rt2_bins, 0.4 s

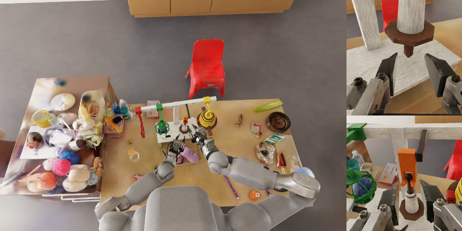R 522 -101 355, 84 36 -41, 40 -92 0, 29. L 537 -58 169, 87 -37 -33, -39 -92 0, 35. Camera 32 10 1451, 46 -1 -89, -4 -100 -1

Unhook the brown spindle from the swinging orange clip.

0 128 128 128 128 128 128 167 132 125 126 128 128 128 150
